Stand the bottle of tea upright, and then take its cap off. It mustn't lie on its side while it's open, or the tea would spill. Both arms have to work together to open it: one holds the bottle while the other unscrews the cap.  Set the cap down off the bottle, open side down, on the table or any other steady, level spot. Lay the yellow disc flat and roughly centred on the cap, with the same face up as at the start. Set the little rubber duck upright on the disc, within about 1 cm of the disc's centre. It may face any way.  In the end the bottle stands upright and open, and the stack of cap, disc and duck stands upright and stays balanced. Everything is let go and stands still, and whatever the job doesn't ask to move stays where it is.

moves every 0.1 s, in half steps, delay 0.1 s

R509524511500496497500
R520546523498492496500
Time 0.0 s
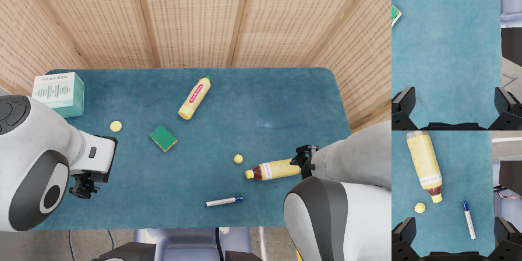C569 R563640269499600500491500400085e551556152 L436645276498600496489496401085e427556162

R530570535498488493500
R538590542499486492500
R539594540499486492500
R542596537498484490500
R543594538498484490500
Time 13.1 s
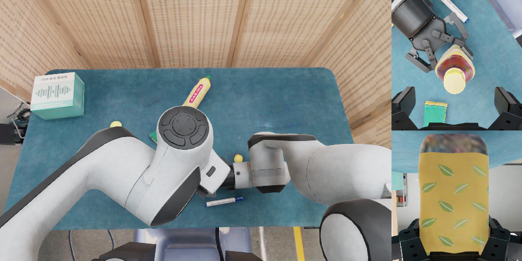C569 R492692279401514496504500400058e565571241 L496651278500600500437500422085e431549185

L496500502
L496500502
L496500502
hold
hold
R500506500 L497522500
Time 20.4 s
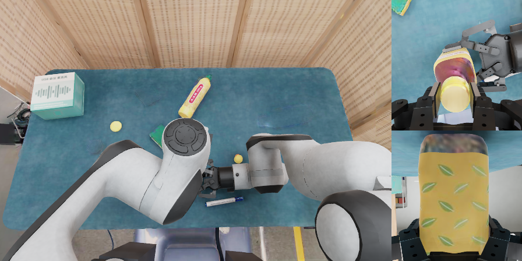C569 R492696278401514496504499400058e566574243 L495663278500600498598500479031e439550186

L453456526
L437472529
L425484533
L443492525
L443514522
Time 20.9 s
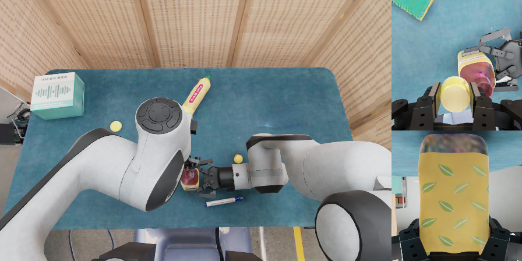C569 R492696278401514496504499400058e566574243 L483657285501600498598499480031e438550184

L443532519
L436546524506502502490
L450542523507502501490
L454552528506502500490
L455560530506502500490
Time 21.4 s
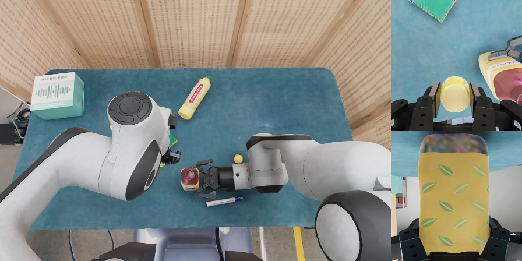C569 R492696278401514496504499400058e566574243 L472662289500600497598499480031e438549187

L451570534506502500490
L462560528506502500490
R499500501501500501527 L462564528504504501490
R499500501501500501527 L462568531504504501490
R499500501501500501527 L457574534507504501490
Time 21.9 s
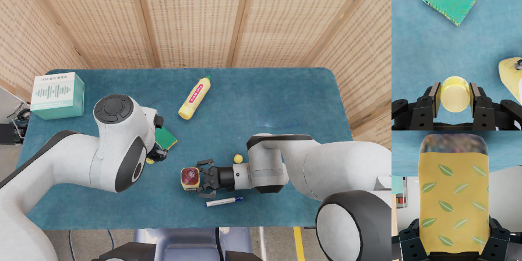C569 R492696278401514496504499400064e566574243 L462672293500600497598499480031e437549195

R497500500501500501521 L468564527506502500490
R496502499501498501513 L465566528
R496502499 L462570531
R497502497 L457576534506504500490
R497502497 L468564527506504500490
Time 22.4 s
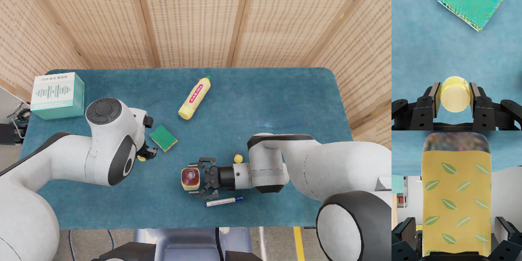C569 R492696279401515497503500400085e566574243 L451684298500600498598499481031e435549207

R497502497 L468568527
R497502497 L468572530
R497502497 L462578533504502501490
R497502497 L473566530
R517498499 L476572533
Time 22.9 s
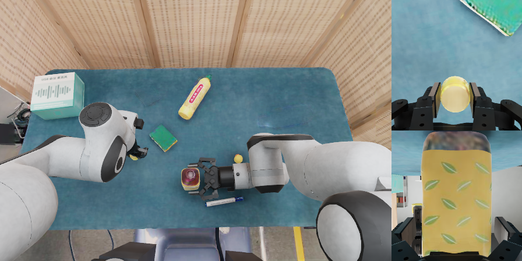C569 R492696278401514496504500400085e566574243 L442694300500600497598500481031e432552218

R534494501 L479578535506504500490
R552490501 L480586538506504500490
R571486507498498490500 L488590532
R584482510499496480500 L497590527
R583480515499494465500 L509578524
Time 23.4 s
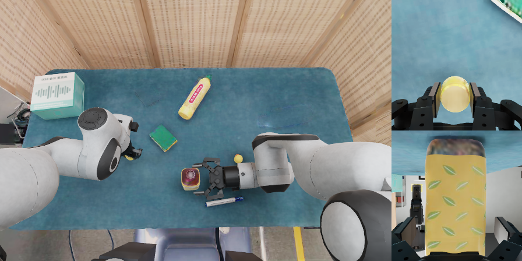C569 R499696279401516495505502400085e567572241 L436707303499600497598500479031e428556231

R577478515499490453500 L517564520
R570480517501490445500 L522542520506498500490
R566480516502488440500 L525526520506498500490
R565486514503488439500 L524514518507498501535
R564490512503490439500 L525508517507498501535
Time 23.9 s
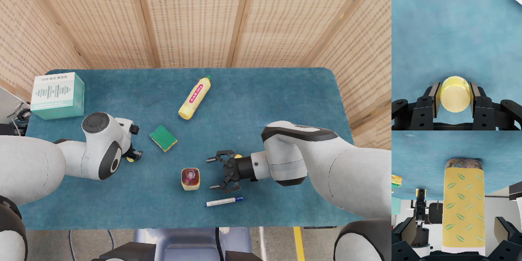C569 R513694284412546488515503401085e564563231 L435714304500600497598499478036e426560239

R564494512503492439500 L524506516507498501535
R566496513505492440500 L523506513507498501526
R566496516508492440500 L520484510504498501518
R566496519508494440500 L513462506503498500509
R562496520509496444500 L495436517
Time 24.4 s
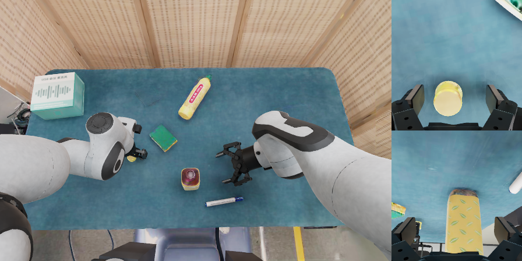C569 R524695289433573484524501403085e559558223 L438713307500600500598500479068e427560237

R557496521510496450500 L480414525
R548496516509498457500 L476412524
R546498514509498460500 L464422538
R548498516510498458500 L453440547
R548498516510500461500 L452456551
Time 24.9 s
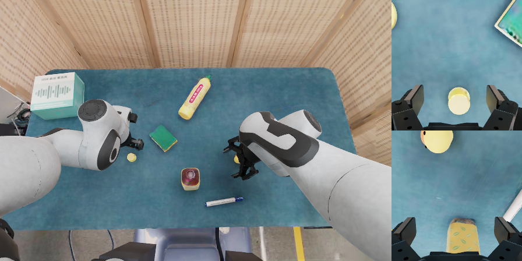C569 R532696293454588485531500405085e556556220 L433701315499600502598502481068e427557234

R546496517512500460500 L447472560494504498500
R546496517515500459500 L446484567494504498500
R544496517513500461500 L449494567496504496500
R541496515513500464500 L452504567496504496500
R538496515514500467500 L457510561494504495500
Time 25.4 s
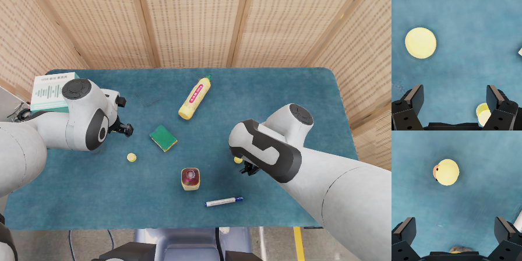C569 R539697297475596489536499407085e555556219 L423698327498600503598502481068e424560237

R535496512514502469500 L462512552494504495500
R529496510514502475500 L469510544494504495500
R523496507513504479500 L475506537496504496500
R516494503510506485500 L486502522496504496500
R513496503510504485500 L490506515496504496500
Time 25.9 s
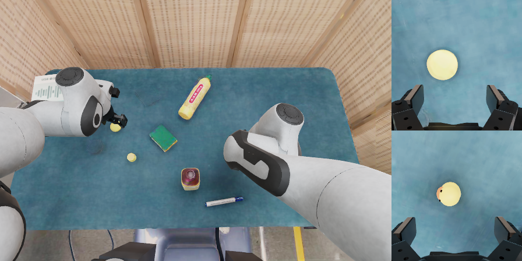C569 R543698299486599493538498408085e554556219 L418699335498600502598502481068e422563243

R513500503510504485500 L491508508496504496500
R512502505510504482500 L489510506494504498500
R510506504510504482500 L488512508494504498500
R509508505512504484500 L488512508496504496500
R507510507512504484500 L488512508496504496500
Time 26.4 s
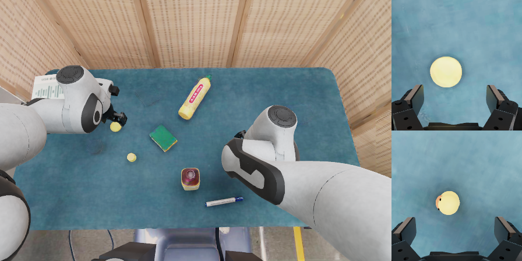C569 R545700299495600495540498408085e553556219 L417702337499600502598502481068e421565245

R506508505511504488500 L490508505496504496500
R504504504509506492500 L492504503497504497500
R502500504510506495500 L494500500
R503498505508508497500 L494496500
R502498504508508497500 L496496499
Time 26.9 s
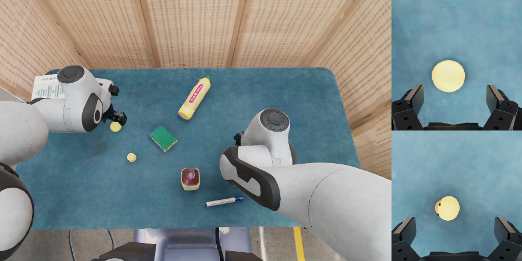C569 R546701299499600497540498409085e552556220 L417703338499600501598501481068e421566247

R502496504507506498500 L496494499
R501496501505504497500 L494496498
L497496497
R501496499
R501494499 L504498498
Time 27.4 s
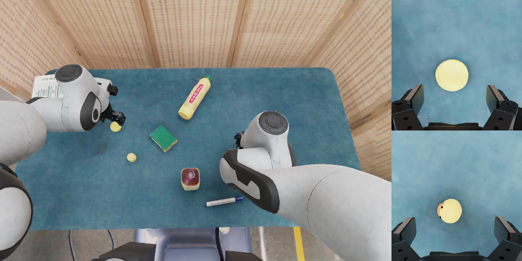C569 R546701300500600500538500408085e552556219 L415703338499600500598501479068e420567247

R501494499 L507500498
R501494499 L507500498
R501496499 L504500498
hold
hold
